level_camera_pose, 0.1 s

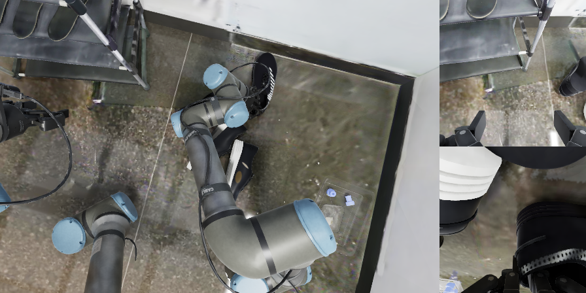R 154 994 246, 54 83 -12, 18 3 98, 13. L -442 657 166, 15 88 44, 96 -3 -27, 88. Camera 1079, 0 100 10, 100 0 0
R539748311554583488518503598013 L389664292515588544596497473088

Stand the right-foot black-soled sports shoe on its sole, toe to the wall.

R539749311554583488518502598000
